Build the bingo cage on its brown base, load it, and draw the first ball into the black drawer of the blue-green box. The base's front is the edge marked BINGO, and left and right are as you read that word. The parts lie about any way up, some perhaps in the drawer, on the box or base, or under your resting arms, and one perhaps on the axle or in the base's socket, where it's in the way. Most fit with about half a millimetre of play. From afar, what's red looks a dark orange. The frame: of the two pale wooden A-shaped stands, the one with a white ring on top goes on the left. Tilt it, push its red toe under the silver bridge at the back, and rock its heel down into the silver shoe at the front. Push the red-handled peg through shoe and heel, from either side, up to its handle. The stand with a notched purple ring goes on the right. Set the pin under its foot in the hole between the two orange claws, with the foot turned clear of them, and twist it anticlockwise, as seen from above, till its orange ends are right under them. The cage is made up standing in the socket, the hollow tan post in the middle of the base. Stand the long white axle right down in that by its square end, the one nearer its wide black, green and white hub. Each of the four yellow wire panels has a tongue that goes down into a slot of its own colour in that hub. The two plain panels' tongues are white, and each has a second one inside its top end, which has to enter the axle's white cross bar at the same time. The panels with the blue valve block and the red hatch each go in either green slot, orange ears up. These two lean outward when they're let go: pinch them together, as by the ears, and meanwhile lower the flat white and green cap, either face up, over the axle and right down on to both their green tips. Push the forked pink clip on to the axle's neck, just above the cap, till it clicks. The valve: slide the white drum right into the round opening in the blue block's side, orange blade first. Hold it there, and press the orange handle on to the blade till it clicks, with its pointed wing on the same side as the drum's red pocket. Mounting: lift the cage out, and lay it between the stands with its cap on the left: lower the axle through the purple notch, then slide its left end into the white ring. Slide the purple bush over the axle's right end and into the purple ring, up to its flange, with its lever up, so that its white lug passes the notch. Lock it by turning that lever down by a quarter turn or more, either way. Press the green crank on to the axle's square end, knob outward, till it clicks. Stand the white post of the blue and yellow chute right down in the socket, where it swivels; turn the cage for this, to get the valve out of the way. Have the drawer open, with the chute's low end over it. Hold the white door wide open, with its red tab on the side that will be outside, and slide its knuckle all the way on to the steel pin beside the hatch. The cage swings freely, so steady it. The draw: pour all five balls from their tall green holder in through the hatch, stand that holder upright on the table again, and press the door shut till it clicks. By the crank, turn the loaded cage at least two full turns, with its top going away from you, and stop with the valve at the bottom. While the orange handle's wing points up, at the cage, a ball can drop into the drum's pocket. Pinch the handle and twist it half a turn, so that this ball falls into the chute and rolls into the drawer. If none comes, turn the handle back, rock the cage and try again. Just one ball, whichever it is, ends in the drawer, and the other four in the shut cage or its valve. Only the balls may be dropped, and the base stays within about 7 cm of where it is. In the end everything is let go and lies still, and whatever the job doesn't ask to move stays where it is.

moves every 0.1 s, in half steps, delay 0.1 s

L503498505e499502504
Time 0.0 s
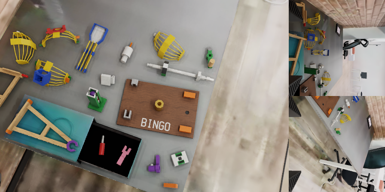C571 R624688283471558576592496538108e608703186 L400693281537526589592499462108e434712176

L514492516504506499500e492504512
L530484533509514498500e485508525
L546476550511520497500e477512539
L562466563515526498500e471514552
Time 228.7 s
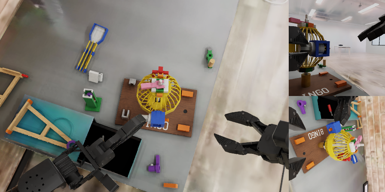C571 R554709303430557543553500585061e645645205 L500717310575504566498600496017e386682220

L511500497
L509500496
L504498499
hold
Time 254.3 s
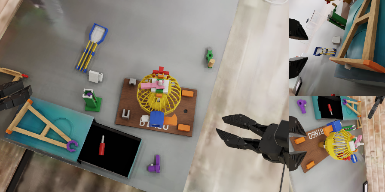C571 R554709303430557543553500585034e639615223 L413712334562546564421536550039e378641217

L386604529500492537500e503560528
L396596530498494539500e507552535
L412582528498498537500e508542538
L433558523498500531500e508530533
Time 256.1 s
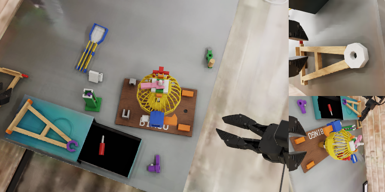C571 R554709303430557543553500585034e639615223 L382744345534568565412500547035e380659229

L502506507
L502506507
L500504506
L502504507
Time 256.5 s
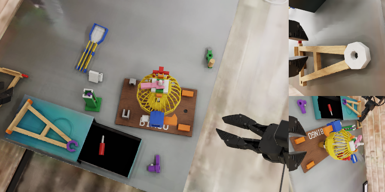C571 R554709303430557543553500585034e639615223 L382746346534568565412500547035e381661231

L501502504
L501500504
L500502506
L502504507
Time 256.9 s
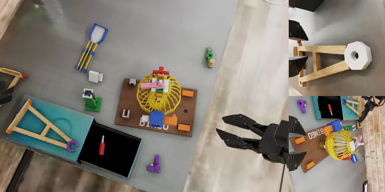C571 R554709303430557543553500585034e639615223 L383746347534568565412500547035e381661231

L502504507
L500504506
L500504506
L501504504
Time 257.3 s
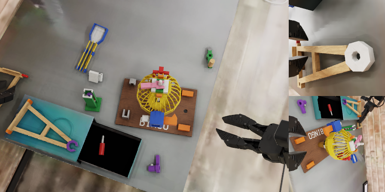C571 R554709303430557543553500585034e639615223 L383748348534568565412500547035e382662233

L503504505
L501502504
hold
hold
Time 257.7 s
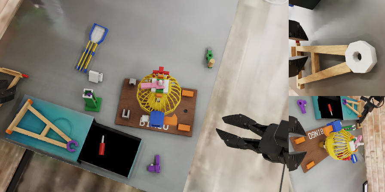C571 R554709303430557543553500585034e639615223 L384748349534568565412500547035e382663233

hold
hold
L500500500500500500465
L500500500500500500465
L500500500500500500475
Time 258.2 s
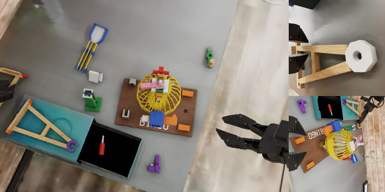C571 R554709303430557543553500585034e639615223 L384748349534568565412500547019e382663233

L500500500500500500489
L500500500500500500488
L500500500500500500488
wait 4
L500486500e497494495
L500462500e493484488
L499454502e493480488
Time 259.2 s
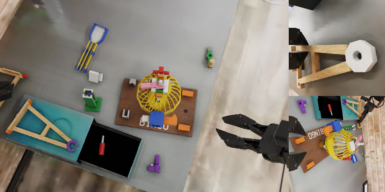C571 R554709303430557543553500585034e639615223 L384747348534568565412500547012e382662233

L501468504e496488493
L504490501
hold
hold
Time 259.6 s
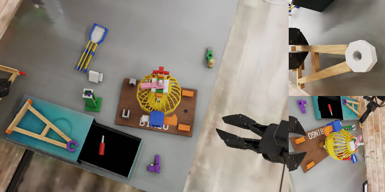C571 R554709303430557543553500585034e639615223 L384742349534568565412499547012e381660232

hold
L506494508502498499490e500500500
L525480530510498494490e502502507
L550460559517496490490e506506516
L576436585525494484490e510508525
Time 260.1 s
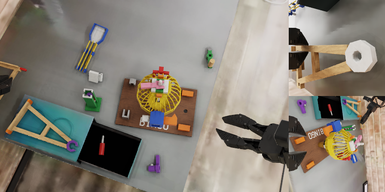C571 R554709303430557543553500585034e639615223 L386739353535564569411500545012e382661233

L598410606531490477490e513510535
L608386614532486474490e517508542
L619362620534484468490e521504551
L621342618535482462490e526500557
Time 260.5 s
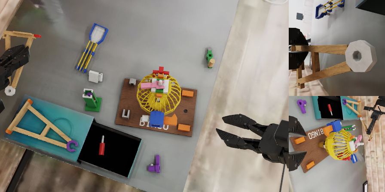C571 R554709303430557543553500585034e639615223 L406719375536541584407507537012e385662241

L620332607532478459490e531494562
L618330592524476457490e534488565
L616330577517476453490e538480566
L610342559509476451490e542472567
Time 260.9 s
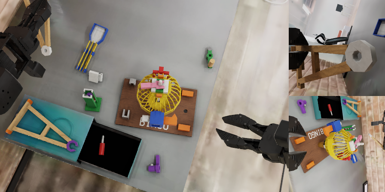C571 R554709303430557543553500585034e639615223 L427690394529515595407527524012e390661251

L607362542498478454490e545462564
L608386523489480456490e548454561
L609404505482480460490e549448555
L611434487474484466490e551444549
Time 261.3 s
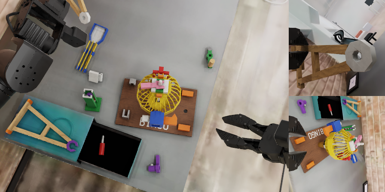C571 R554709303430557543553500585034e639615223 L450661404513510599422562503012e400653266

L610454470469486471490e550440543
L603472456465488478490e551438535
L598486444465492484490e546440527
L586496436465492490490e544442520
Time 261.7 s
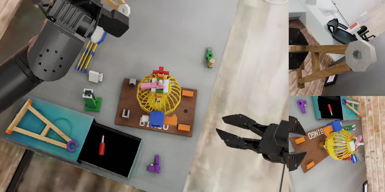C571 R554709303430557543553500585034e639615223 L472654397506534594437574477012e411642274

L570504432466492495490e539448515
L559506435469494498490e535454510
L544508444475496499490e528462505
L530504458483498502490e518472503
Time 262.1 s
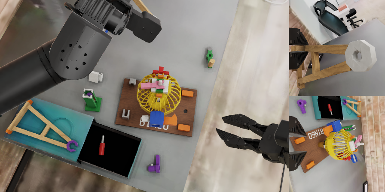C571 R554709303430557543553500585034e639615223 L486656383503556583442569456012e418632278

L515502475491498502490e510484501
L505500491e504494501
hold
hold
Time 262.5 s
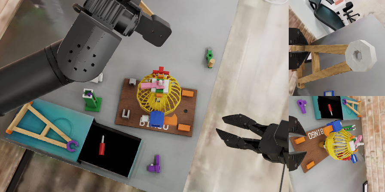C571 R554709303430557543553500585034e639615223 L489657379502561580442566452012e421629278

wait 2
L498514499494500498490e499504502
L491550493483498495490e497516503
L485596488466496489490e496534507
L480636474451494480490e493550509
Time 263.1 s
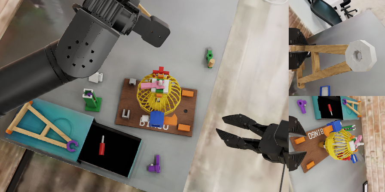C571 R554709303430557543553500585034e639615223 L489661378503565576443564448012e421630278

L478660461443492474490e490562506
L485672442434494469490e489572503
L493668426431492463490e489580501
L497650418431490456490e489582495
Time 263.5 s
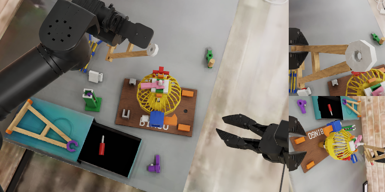C571 R554709303430557543553500585034e639615223 L486697366518591538457542420012e419644279

L503630414434490455490e488582491
L503606422440488453490e490580485
L504582433449486453490e488574482
L496562447457484459490e489564480
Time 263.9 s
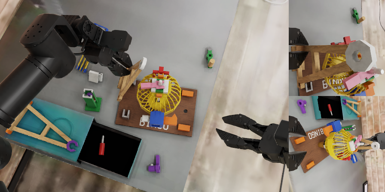C571 R554709303430557543553500585034e639615223 L488721349548587497473512405012e417659278

L494542461466486466490e491552481
L494528476476488473490e494538484
L494516490488492484490e494522490
L495506496495496495490e497508495
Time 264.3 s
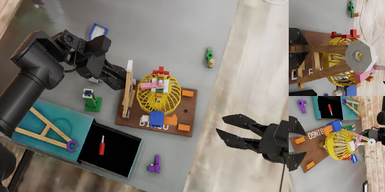C571 R554709303430557543553500585034e639615223 L488729341567572485482496402012e416669274

hold
hold
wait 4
L499506502
L501512502
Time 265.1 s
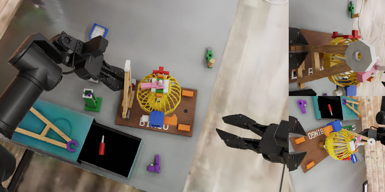C571 R554709303430557543553500585034e639615223 L487729341569571485483495402012e415670274

L501514502
L499512502
L499512502
L500512500
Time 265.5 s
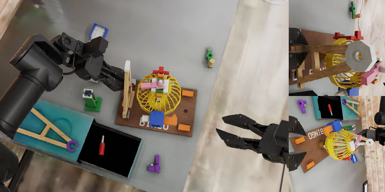C571 R554709303430557543553500585034e639615223 L487731342569571485483495402012e416671274

L500510500
L500510500502500501490
L500510500
L500510500
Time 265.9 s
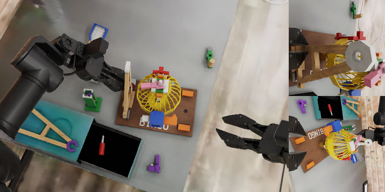C571 R554709303430557543553500585034e639615223 L488733342569571485483496401012e417671274

L499508502
L501506502
L501504504
L500504506
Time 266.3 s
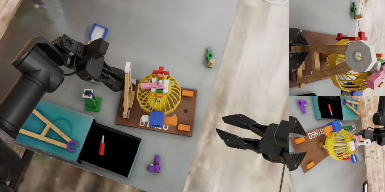C571 R554709303430557543553500585034e639615223 L487734342569571486484496401012e418672274

L500504506
L500504506
L500504506
L500502506
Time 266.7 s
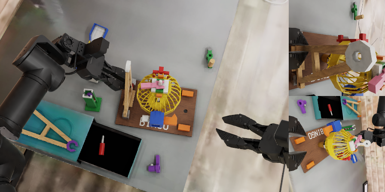C571 R554709303430557543553500585034e639615223 L488734343569571485484496401012e420672275

hold
hold
hold
hold
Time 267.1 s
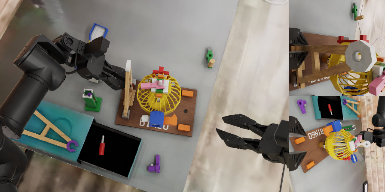C571 R554709303430557543553500585034e639615223 L488735344569571485484496401012e421672276

L499500502502502501490
L501502504
L502502509
L500500506
L501500504502500499490
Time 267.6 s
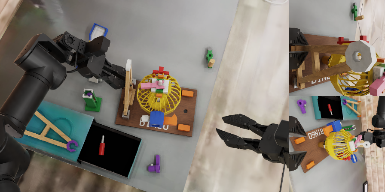C571 R554709303430557543553500585034e639615223 L488735345569571485483496402012e422672277

L500500506
L502500509
L500500506
L501500504
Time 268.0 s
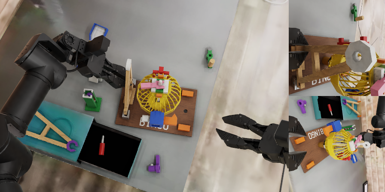C571 R554709303430557543553500585034e639615223 L488735346569571485482497402012e423673277

L501498504
L501498504
L501498504
L501498504
L501498504
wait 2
L500500500507498498490
L501500498513498497490
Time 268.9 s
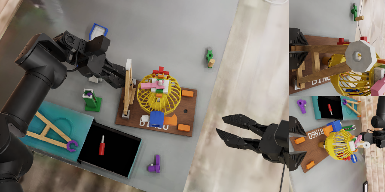C571 R554709303430557543553500585034e639615223 L488735346569571486482498402012e423673277

L501500496515500498490
L501500498509500498490
hold
hold
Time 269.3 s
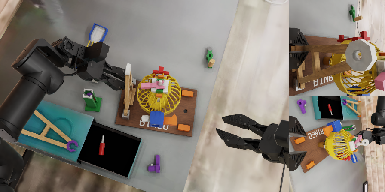C571 R554709303430557543553500585034e639615223 L488736345570571491482505402012e418673274

L501498502
L501498502
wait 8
L500500500506500500490
L501500498511500499490
L499502496511500497490
L499502496511500497490
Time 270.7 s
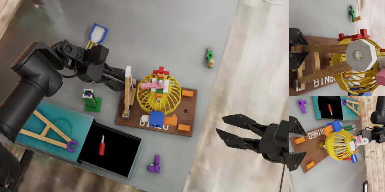C571 R554709303430557543553500585034e639615223 L488736344570571494482509402012e416673273

L499502496511500499490
L499502496509500498490
L499502496509500498490
L499504496509500498490
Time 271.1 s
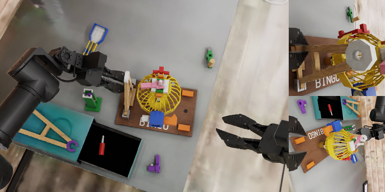C571 R554709303430557543553500585034e639615223 L488737343571570499483517403012e412674270

L501502496506500500490
hold
hold
hold
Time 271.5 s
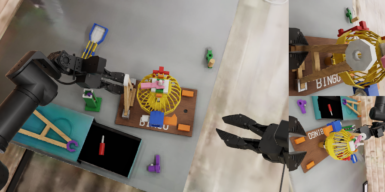C571 R554709303430557543553500585034e639615223 L488737343572570502483520404012e410674268

hold
L500500500500500500523
L498500499500500500523
L499502498498500499519
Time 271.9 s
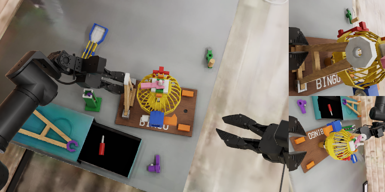C571 R554709303430557543553500585034e639615223 L488737343572569503483521404020e410674268

L499504496498500499508
L500504494
L500506492
L498506493
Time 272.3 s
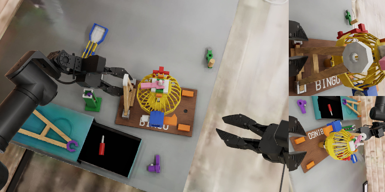C571 R554709303430557543553500585034e639615223 L488736344572569503484521404034e409674268

L498506493
L498506493
L498506493
L498506493
L500504494
L500504494
L500504494
L497504495
L497504495
L499504496
L500504494
L500504494
L499504496
L499504496
L461470500e485484494
L379392502e446450477
L315326501e422424458
L345342497e437436458
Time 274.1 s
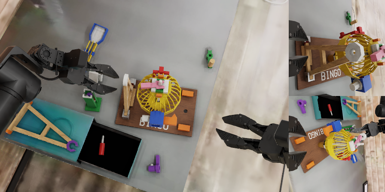C571 R554709303430557543553500585034e639615223 L472723343572569501483519403034e404669265

L435426495e474472480
L493488494
L504504493
L502506494
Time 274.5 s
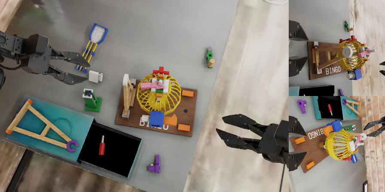C571 R554709303430557543553500585034e639615223 L458707343572569503484521404034e397662261

L499506496
L499506496
L499504496
L499504496
L501504496
L501504496
L499504496
L499504496
L499504496
L499504496
L507508491499506504500e501498502
L522520481505514514500e504494507
L540532467512528524500e506486510
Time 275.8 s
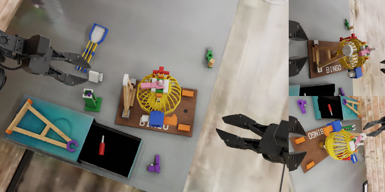C571 R554709303430557543553500585034e639615223 L459709342571571502481521404034e397661261

L557542451518540532500e508478515
L561554436523550537500e510470517
L555560420526560540500e510466517
L542566408526568542500e510460517
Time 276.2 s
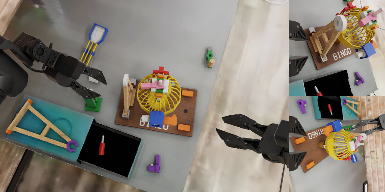C571 R554709303430557543553500585034e639615223 L469719332550586495448526419034e398657264

L527566400526570542500e510456515
L510566397524572540500e509454513
L494560395520572534500e508454508
L478552399515566529500e507456506
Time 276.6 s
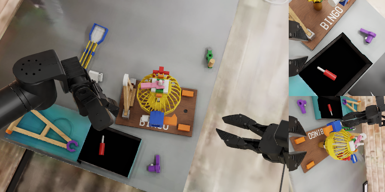C571 R554709303430557543553500585034e639615223 L473732313520598496410517460034e400648266

L470542407510558525500e504460501
L468532419507548521500e504466501
L473522439505536514500e502474499
L481512462502522509500e501484498
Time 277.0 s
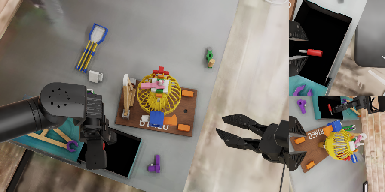C571 R554709303430557543553500585034e639615223 L467740296502600500400502499034e401641267

L492506483499508504500e502494501
L499502496
hold
hold
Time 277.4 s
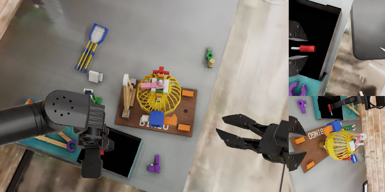C571 R554709303430557543553500585034e639615223 L466742293500600500400500505034e402640267

hold
L499508498
L499514496
L497512495
L499512498
L501514498
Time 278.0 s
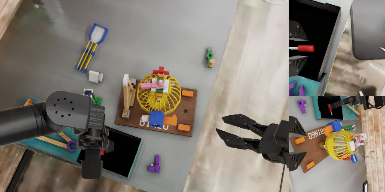C571 R554709303430557543553500585034e639615223 L466743292500600500400500505034e402640267

L499514498
L499512498
L498512499
L498510499498502499500
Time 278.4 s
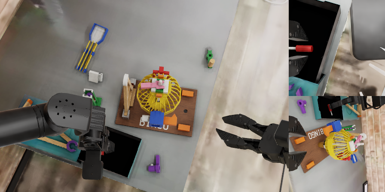C571 R554709303430557543553500585034e639615223 L466746292500600500400500505034e402641268

L498508499
L498508499
L501510498
L501510498
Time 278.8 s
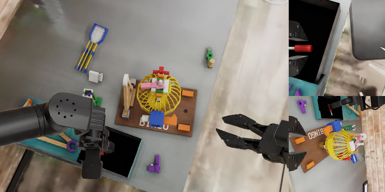C571 R554709303430557543553500585034e639615223 L465747292500600499400500506034e402642268

L498510499
L498510499
L500510500
L501510498
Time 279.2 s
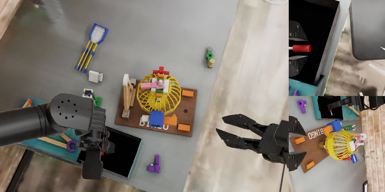C571 R554709303430557543553500585034e639615223 L465749292500600499400500506034e403643268

L498508499
L498508499
L500506500
L501504498
